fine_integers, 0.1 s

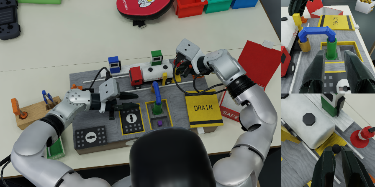R 396 -137 128, 44 47 -76, 75 -67 2, 11. L 289 22 152, 1 -96 -28, -100 -1 0, 24. Camera -55 55 849, 46 -7 -88, -14 -99 0
39566,-13704,12793,-24831,-11195,-9181,1121,28895,2203,15230,14242,-14041,10711,2355

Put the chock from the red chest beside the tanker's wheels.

39366,-13221,12593,-24799,-11026,-9103,56,28911,2213,15210,14243,-14044,10705,2411
